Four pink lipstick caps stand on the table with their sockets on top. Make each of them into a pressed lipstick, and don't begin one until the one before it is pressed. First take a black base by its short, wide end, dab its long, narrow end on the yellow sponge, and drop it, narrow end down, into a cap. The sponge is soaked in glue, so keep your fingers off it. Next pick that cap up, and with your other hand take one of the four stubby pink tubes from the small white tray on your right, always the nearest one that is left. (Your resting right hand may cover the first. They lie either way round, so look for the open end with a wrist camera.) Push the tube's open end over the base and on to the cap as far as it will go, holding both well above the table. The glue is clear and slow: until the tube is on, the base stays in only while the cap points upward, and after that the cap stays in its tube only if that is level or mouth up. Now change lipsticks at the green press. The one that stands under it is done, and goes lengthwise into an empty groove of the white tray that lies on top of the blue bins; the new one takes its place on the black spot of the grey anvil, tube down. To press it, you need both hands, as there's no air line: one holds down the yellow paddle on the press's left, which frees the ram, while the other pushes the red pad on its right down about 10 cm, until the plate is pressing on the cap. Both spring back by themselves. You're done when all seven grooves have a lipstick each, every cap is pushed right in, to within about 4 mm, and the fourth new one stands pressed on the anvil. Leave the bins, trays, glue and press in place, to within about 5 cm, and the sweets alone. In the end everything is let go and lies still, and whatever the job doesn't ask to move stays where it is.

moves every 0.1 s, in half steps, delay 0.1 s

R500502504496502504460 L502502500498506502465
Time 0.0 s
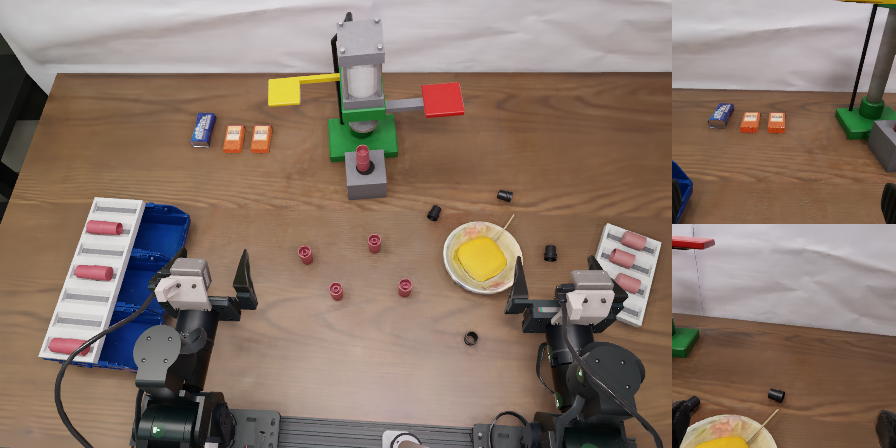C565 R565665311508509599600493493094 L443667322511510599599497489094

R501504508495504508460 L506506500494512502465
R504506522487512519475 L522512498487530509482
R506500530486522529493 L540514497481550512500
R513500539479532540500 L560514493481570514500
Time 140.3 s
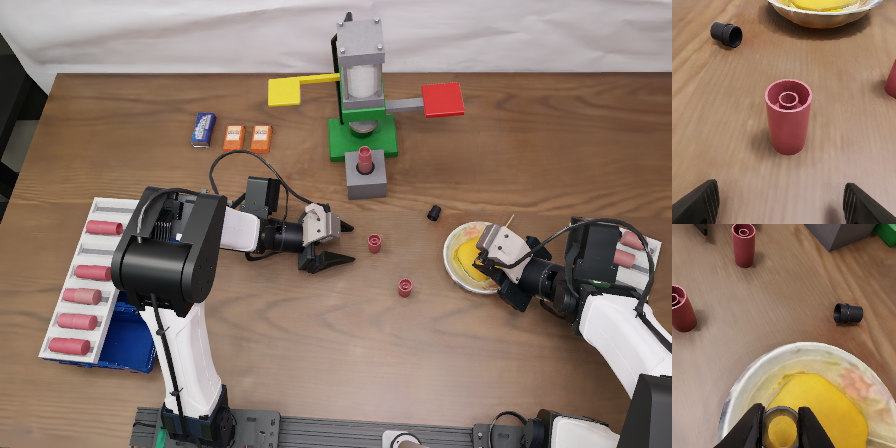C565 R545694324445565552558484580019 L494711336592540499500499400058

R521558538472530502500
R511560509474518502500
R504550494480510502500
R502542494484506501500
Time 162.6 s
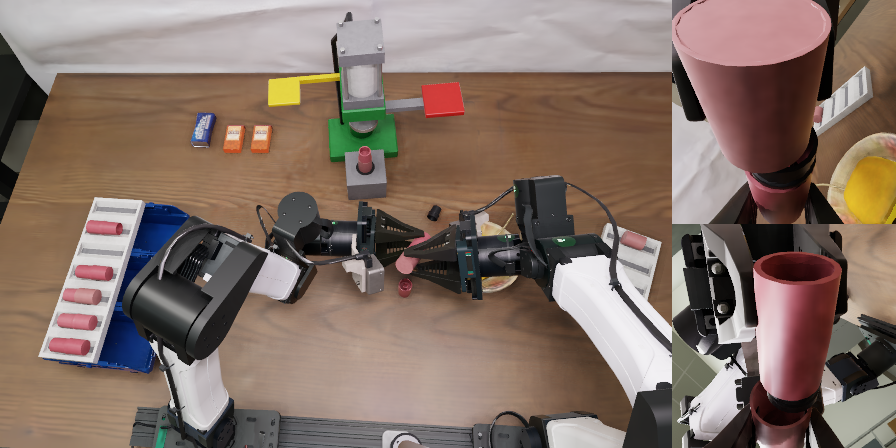C565 R513663311403523504516576437025 L522674321600502491493582443022

L498482500
L498482500
L498482500
L498482500
L498486500
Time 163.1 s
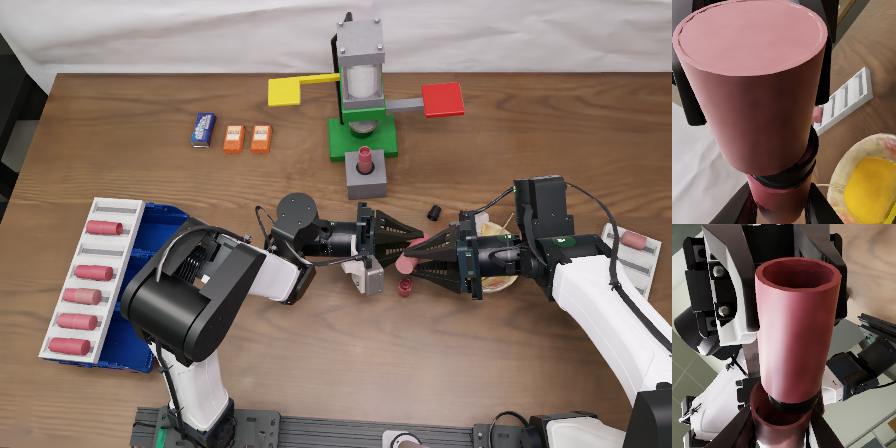C565 R513663311403523504516576437025 L522673321600502491493582444022

L498490500
L498494498
L498496498
hold
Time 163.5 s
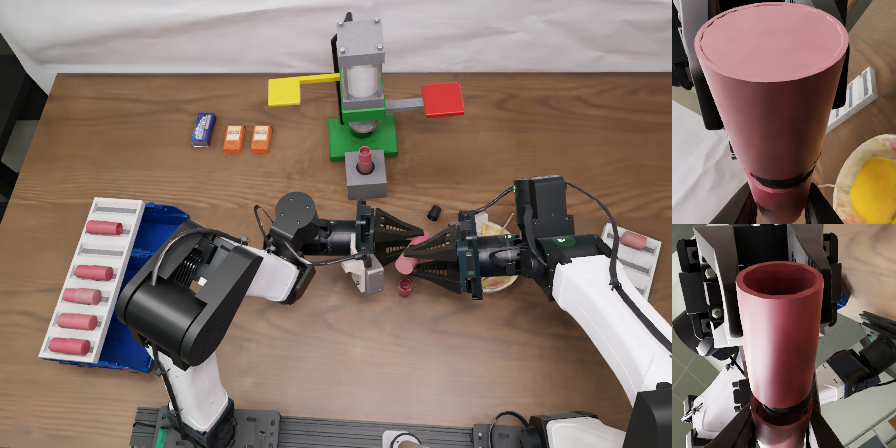C565 R513663311403523503515576437025 L522671321600501491494583445022

L500504500
L500506502
L500504502
L500504502
L500504502
L500504502
L500504502
L498504498
L496504494
L491500489
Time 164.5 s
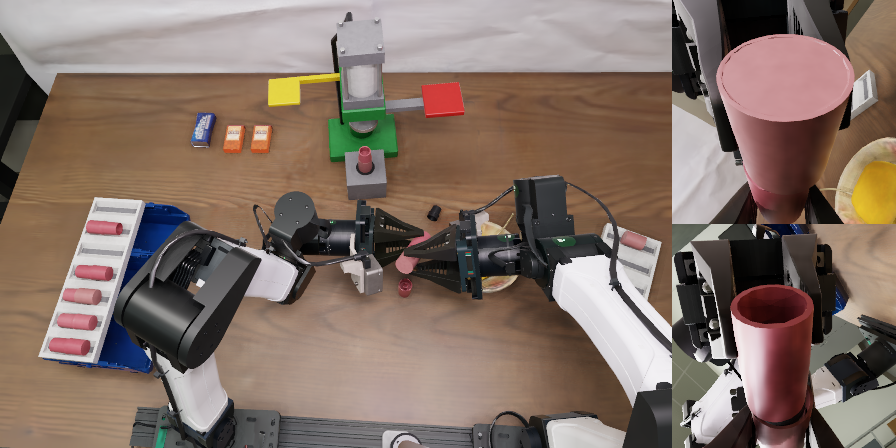C565 R513663311403523504516576437025 L522671320600501490494583445022

L489492485
L486484481
L486484477
L488486477
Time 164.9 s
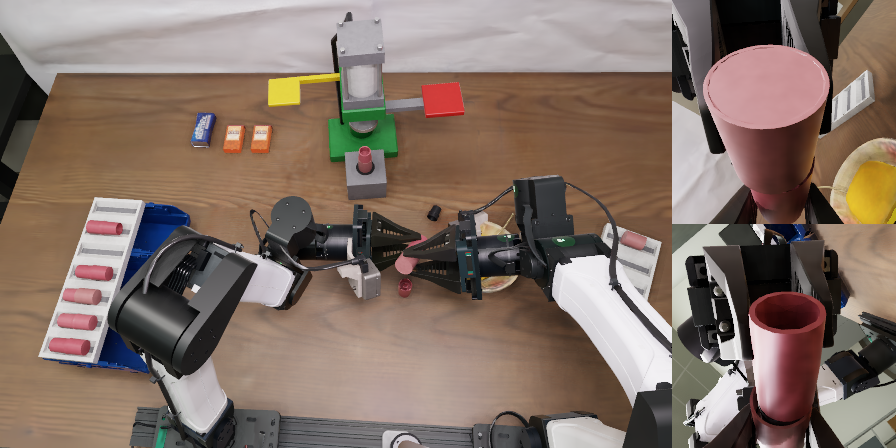C565 R512662311402522503515576437025 L520671319600501492495583444022

R504504506 L492488479
R504506506500504496500 L494490480502508500500
R505506508502504494500 L496492480502508500500
R504506506500504494500 L496492480502508500500
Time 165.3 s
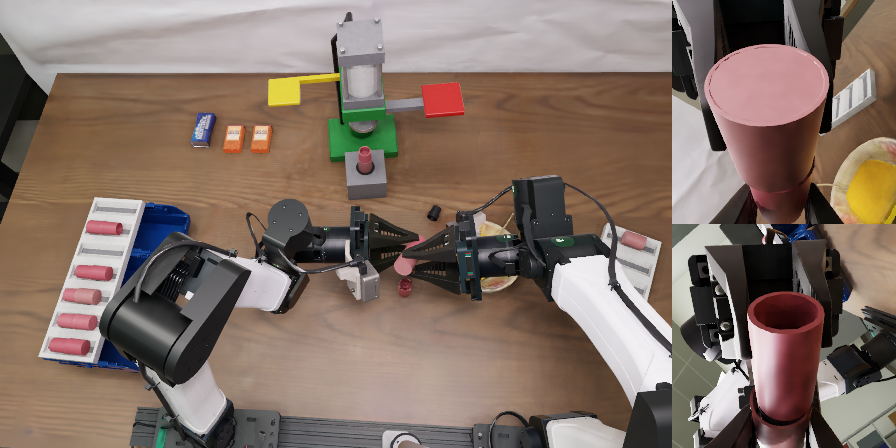C565 R512662310402520502515576437025 L520670318600502494495582443022

R504506506502504496500 L496492480502508500500
R504506506502504496500 L494492480504508500500
L497494486504508500500
R498494496 L500500494
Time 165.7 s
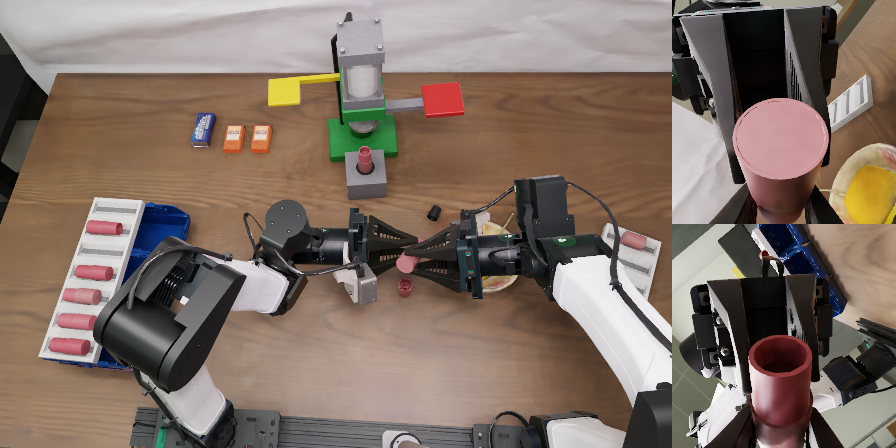C565 R513664312403525505516576437025 L519669317600502492494582444022

R498494496 L500500494
R498494496 L500500494
R498494496 L500500496
R498496496 L500500496
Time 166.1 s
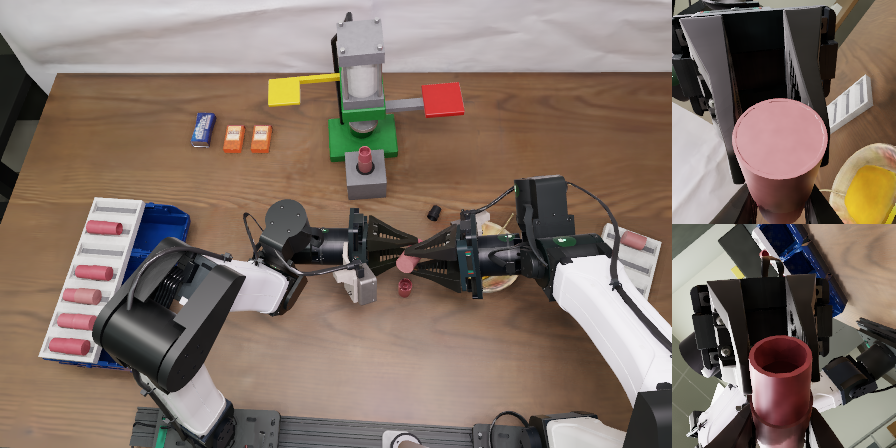C565 R513663312403524505516576437025 L519669317600502492494583444022

R498496496 L502502496
R498496496 L502502496
R498498498
hold
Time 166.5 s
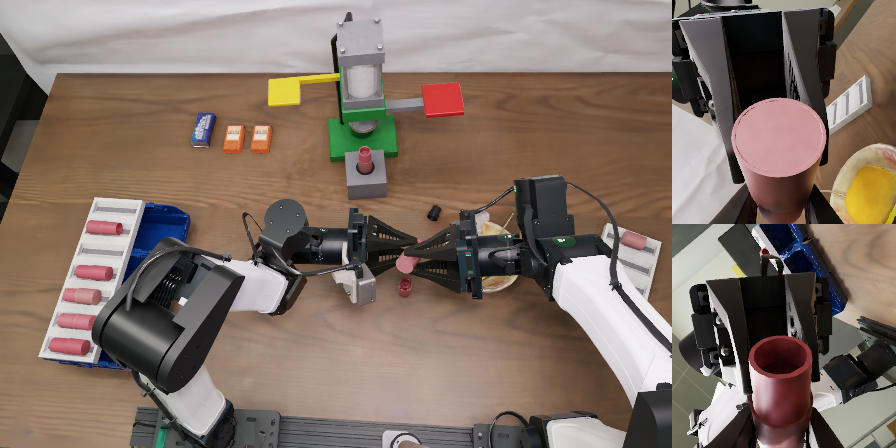C565 R513663311403524504516576437025 L519669316600502491494583445022

R500496498510500501500 L500498502510500499500
R500496498520500500500 L500496504518500499500
R500496496538500497500 L500488506538500497500
R500496498552500494500 L501484508554500496500
